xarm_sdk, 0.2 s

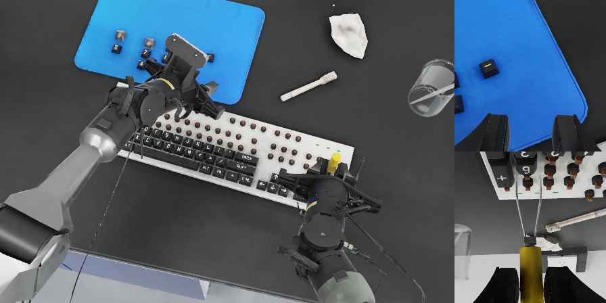R 455 -140 115, 79 -7 -60, 8 100 -1, 13. L 588 112 76, 65 -31 -69, -44 -90 -1, 24. Camera 114 -38 990, 36 8 -93, 21 -98 0
right.set_servo_cartesian([454.8, -140.4, 114.9, -179.0, 53.0, 176.0])
right.set_gripper_position(116)
left.set_servo_cartesian([587.5, 111.6, 76.4, -179.0, -46.4, -27.1])
left.set_gripper_position(203)

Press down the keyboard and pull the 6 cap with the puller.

right.set_servo_cartesian([454.8, -140.4, 114.9, -179.0, 53.0, 176.1])
right.set_gripper_position(0)
left.set_servo_cartesian([557.4, 81.5, 86.5, -180.7, -46.7, -36.9])
left.set_gripper_position(88)
